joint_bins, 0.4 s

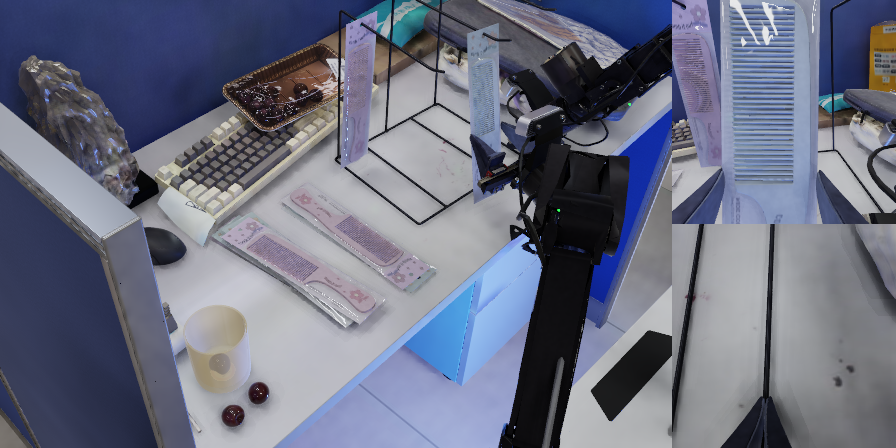R joints 4 103 49 5 -4 13, 420 -258 12, 61 10 -78, -5 -98 -17, 4. L joints -62 134 70 80 -52 17, 371 -104 140, 98 -16 12, -15 -99 -5, 61. Camera -135 694 843, 52 -49 -70, -69 -73 0

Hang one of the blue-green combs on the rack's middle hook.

128 128 128 128 128 128 0 157 135 147 109 172 120 134
